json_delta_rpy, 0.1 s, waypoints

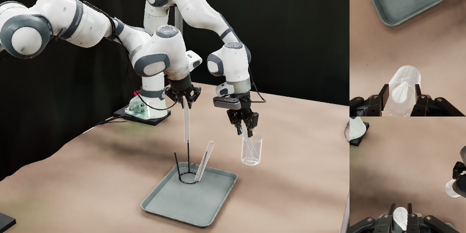R 367 160 264, -4 51 -86, 97 23 9, 20. L 560 289 136, 18 5 -98, -92 35 -15, 47. Camera 954 -1038 767, -43 82 -38, 88 47 0

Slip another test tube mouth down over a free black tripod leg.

{"right": {"position": {"x": 3.5, "y": -2.3, "z": -15.2}, "rotation": {"roll": 1.2, "pitch": -1.0, "yaw": 0.0}, "grip": 0.00}, "left": {"position": {"x": 0.1, "y": -0.7, "z": 0.3}, "rotation": {"roll": 0.1, "pitch": 0.1, "yaw": 0.1}}}
